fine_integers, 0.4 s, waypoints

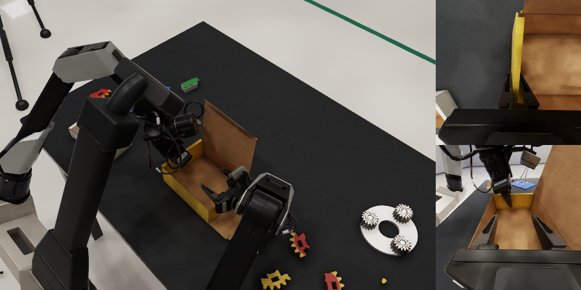R 335 -43 71, 0 100 -9, 100 -1 -4, 70. L 331 87 32, 35 -2 -94, -2 -100 1, 9. Camera -106 -516 964, 45 47 -76, 72 -69 0
33460,-4278,7141,-12978,-12464,-11429,7038,33110,8687,3243,30792,-241,5516,871

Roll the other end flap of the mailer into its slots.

33716,-7210,10827,-15369,-12230,-10578,7003,33027,8846,3058,30945,-183,5361,0
